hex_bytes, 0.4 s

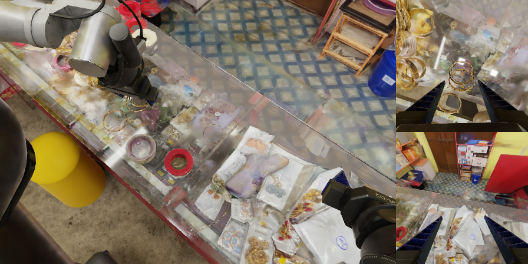R 282 463 137, 33 60 73, 90 3 -43, 103. L -166 675 449, 8 97 23, 95 0 -31, 83. Camera 697, 0 89 46, 100 0 0

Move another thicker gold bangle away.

8008008008008008000007F580781F80980D8007AF
